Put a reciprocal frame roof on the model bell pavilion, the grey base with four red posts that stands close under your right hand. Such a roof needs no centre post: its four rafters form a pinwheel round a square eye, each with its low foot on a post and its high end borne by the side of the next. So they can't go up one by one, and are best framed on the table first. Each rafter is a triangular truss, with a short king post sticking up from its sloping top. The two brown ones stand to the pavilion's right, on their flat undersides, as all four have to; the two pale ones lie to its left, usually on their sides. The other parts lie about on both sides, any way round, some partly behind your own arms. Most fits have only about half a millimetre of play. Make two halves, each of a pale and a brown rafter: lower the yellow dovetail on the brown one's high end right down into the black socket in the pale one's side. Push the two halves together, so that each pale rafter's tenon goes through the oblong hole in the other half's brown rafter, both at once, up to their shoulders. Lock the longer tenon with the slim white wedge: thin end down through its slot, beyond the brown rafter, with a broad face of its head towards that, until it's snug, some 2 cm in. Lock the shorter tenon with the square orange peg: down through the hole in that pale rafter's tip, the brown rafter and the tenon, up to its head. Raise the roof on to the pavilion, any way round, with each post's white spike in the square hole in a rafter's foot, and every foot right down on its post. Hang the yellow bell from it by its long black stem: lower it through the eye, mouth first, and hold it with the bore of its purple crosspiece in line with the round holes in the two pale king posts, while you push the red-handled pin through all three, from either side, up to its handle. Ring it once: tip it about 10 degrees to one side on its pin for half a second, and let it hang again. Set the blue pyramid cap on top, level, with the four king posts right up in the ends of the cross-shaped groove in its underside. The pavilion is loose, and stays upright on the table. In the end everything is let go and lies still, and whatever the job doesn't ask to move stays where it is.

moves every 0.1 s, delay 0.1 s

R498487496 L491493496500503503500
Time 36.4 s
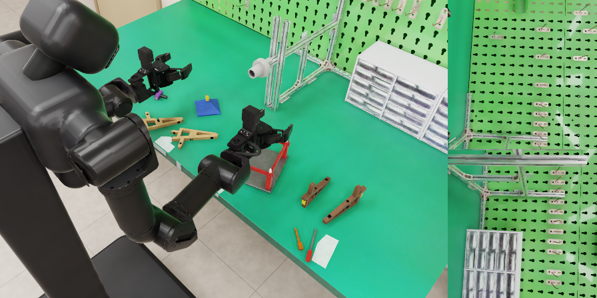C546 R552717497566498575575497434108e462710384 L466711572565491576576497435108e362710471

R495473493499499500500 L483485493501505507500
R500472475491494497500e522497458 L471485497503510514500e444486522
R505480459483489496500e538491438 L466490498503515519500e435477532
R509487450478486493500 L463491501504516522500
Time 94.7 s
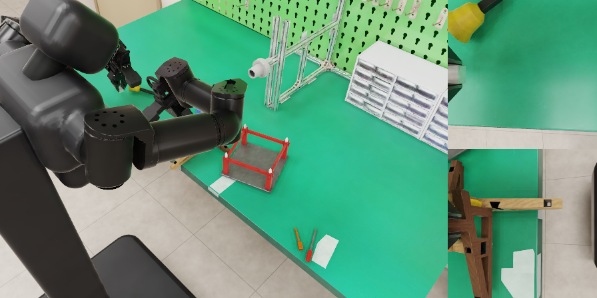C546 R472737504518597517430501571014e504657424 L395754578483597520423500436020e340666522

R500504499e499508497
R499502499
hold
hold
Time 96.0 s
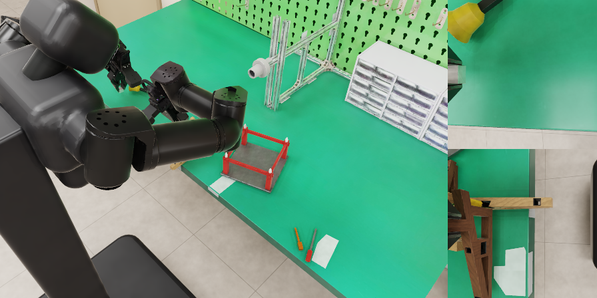C546 R468738501518597517430501571014e505660422 L395754578483597520423500436020e340666522

R501503500
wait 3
R500502499
R501503499
R501505498
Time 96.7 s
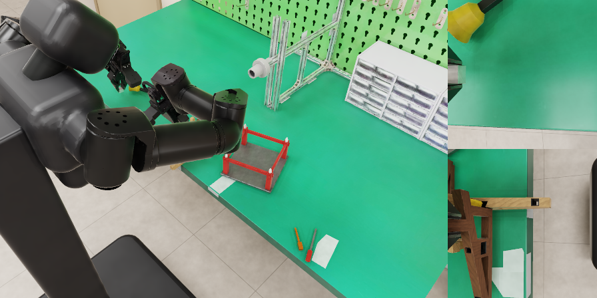C546 R469739501518597517430500571014e505661421 L395754578483597520423500436020e340666522

R501505499
R501505500
R501504501
R500503501
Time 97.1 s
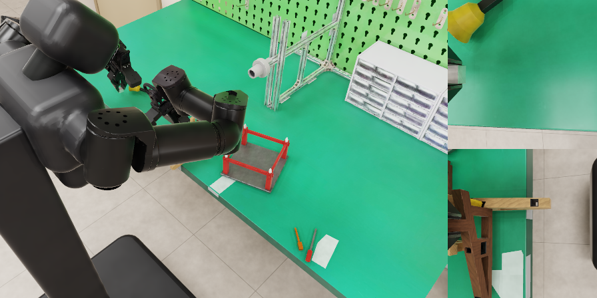C546 R469741501518597517430500571014e504662421 L395754578483597520423500436020e340666522

R500503501
R499505500e497508499
R499507500e497509498
R498508499
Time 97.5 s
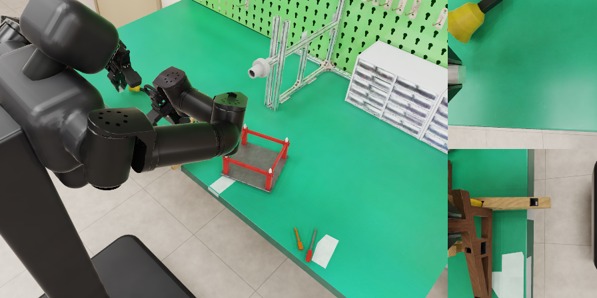C546 R470743501518597517430501571014e504664421 L395754578483597520423500436020e340666522

R498507500
R498506500
R498507500
R499507500
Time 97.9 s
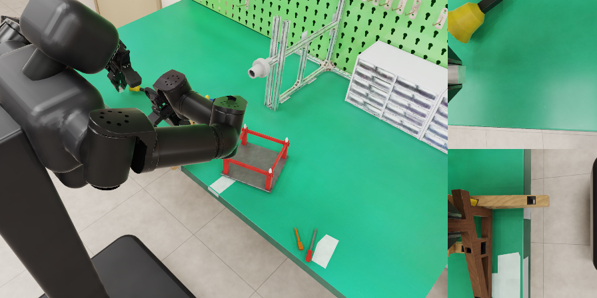C546 R470745501518597517430500571014e503665421 L395754578483597520423500436020e340666522

R499507500
R499506500
R498503500
R498503498
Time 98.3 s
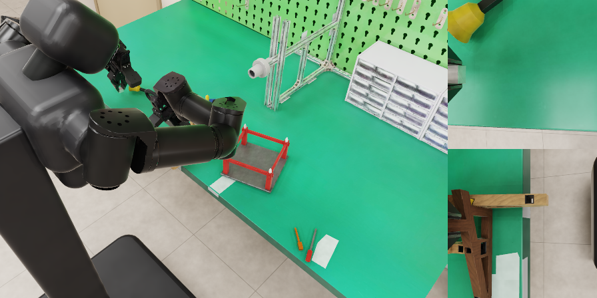C546 R470747502518597518430500571014e503666421 L395754578483597520423500436020e340666522

R499503498e498505498
R500500500
hold
hold
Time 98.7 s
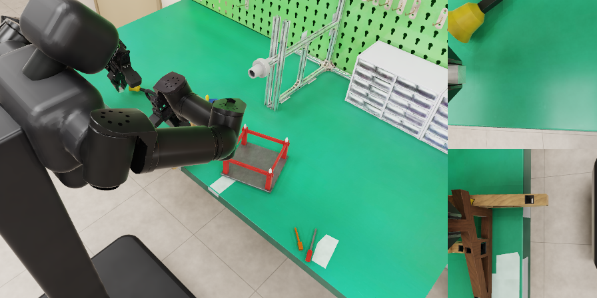C546 R470747502518597518430500571014e502667421 L395754578483597520423500436020e340666522

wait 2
R501500502
R502500505
R502500506
R502500504
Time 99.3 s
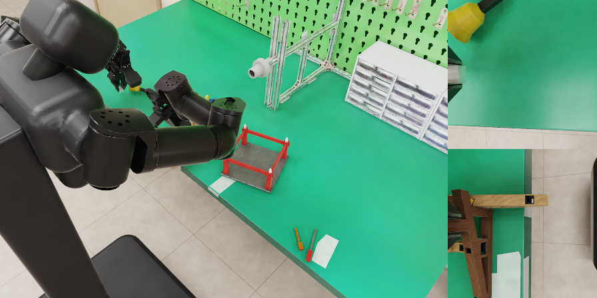C546 R470747503518597517430501571014e502667421 L395754578483597520423500436020e340666522

R502500502
hold
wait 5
R503500502
R504500503
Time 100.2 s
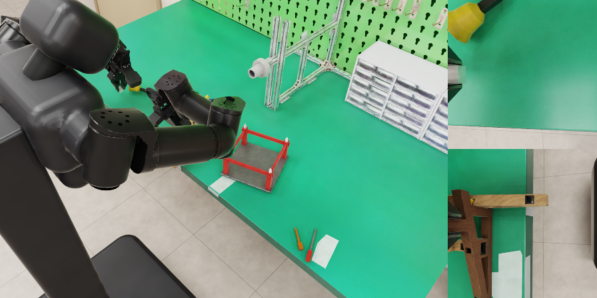C546 R470747503518597517429500571014e501666422 L395754578483597520423500436020e340666522

R505500504
R506500505
R507500505
R507500505
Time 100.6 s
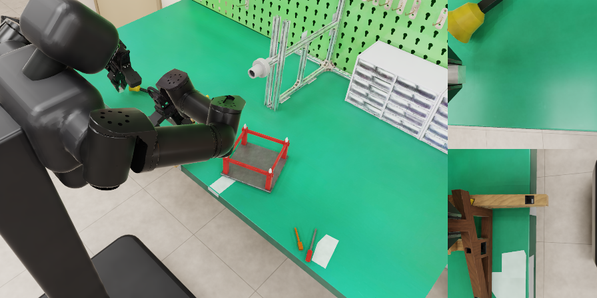C546 R471747505517597517429500571014e501666423 L395754578483597520423500436020e340666522

R507499506
R508499506
R507500505e499503499
R507500505e499504499
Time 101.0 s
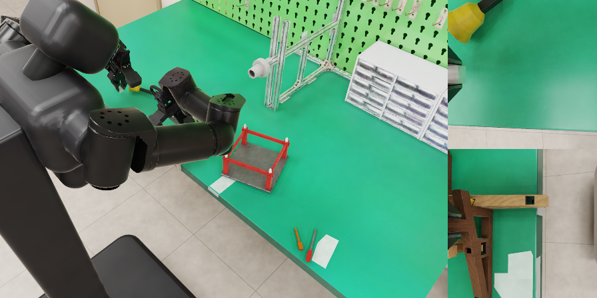C546 R474747506518597517429501571014e501665423 L395754578483597520423500436020e340666522

R505500505
R505500505
R505500506
R507499506
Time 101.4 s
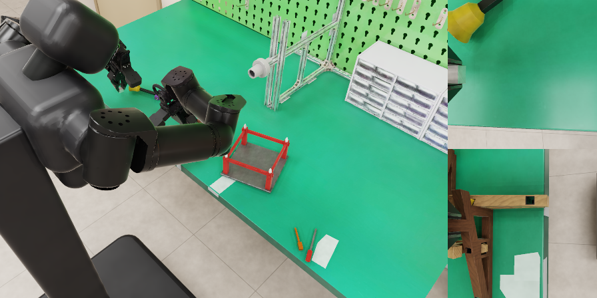C546 R475747508518597517429500571014e500666424 L395754578483597520423500436020e340666522

R506499505
R505500503
R503500502
R503500501
